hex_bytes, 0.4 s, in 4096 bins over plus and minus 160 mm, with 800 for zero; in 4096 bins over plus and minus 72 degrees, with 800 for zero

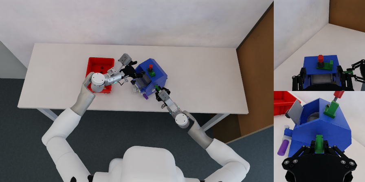R 137 1109 498, -42 31 85, 77 -38 52, 16. L 22 967 558, 77 37 52, 56 0 -83, 71. Camera 1267, 1 92 40, 100 -1 0

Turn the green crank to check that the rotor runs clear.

7E37EE7ED8027F67FD949800800800800800800000
